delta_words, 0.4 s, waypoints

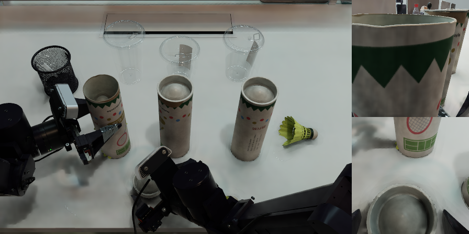R -56 686 334, -63 53 57, 67 0 74, 83. L -138 584 436, 88 4 47, 47 1 -88, 65. Camera 702, -1 81 59, 100 1 0

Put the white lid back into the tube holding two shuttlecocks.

R left 5 up 2 away 4 tipaway 1 tipleft 1 open 1 L right 0 close 41
